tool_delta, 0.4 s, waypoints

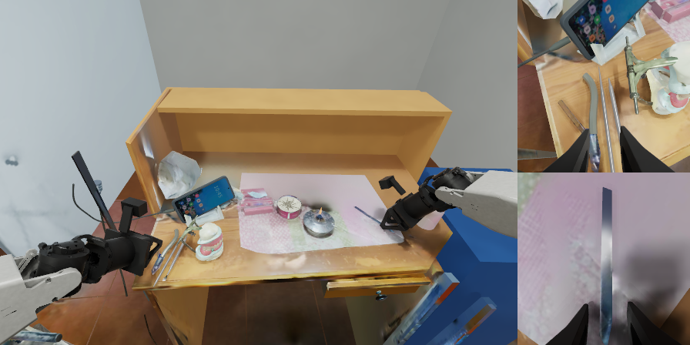R 370 560 493, -34 90 27, 78 11 62, 31. L -239 485 364, 27 65 71, 94 -2 -34, 24. Base. Camera 576, 0 61 79, 100 0 0

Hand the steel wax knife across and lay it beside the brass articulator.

R500501508500501499502 L526513488491500509501 B500500500
